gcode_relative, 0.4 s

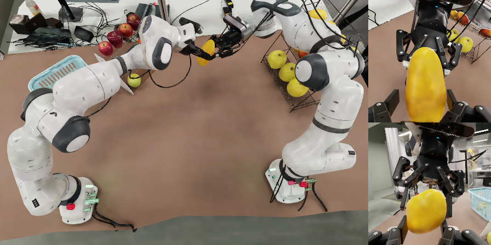R 523 -182 369, -52 85 -7, 85 52 -8, 51. L 511 -158 377, 20 -66 -73, -77 -56 30, 78. Camera -160 -21 1158, 40 -2 -92, -9 -100 -2

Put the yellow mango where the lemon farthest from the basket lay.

T1 G91 G1 X0.1 Y-0.2 Z-1.2 A-0.1 B0.2 C0.0 S12.0
T2 G91 G1 X-0.1 Y0.7 Z-0.2 A0.1 B0.1 C0.0 S73.7
